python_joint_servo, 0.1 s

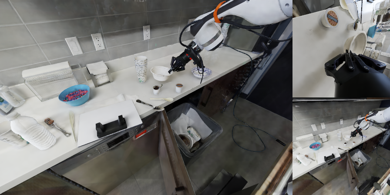R joints -23 39 14 -87 45 126 -16, 755 -21 90, 30 63 -72, 31 65 70, 7. Camera 245 466 451, 67 -37 -65, -52 -85 -5
arm.servo_j([-0.409, 0.674, 0.244, -1.517, 0.786, 2.198, -0.274])
arm.gripper.move(0.007)

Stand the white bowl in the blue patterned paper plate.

arm.servo_j([-0.412, 0.664, 0.245, -1.526, 0.783, 2.194, -0.275])
arm.gripper.move(0.008)
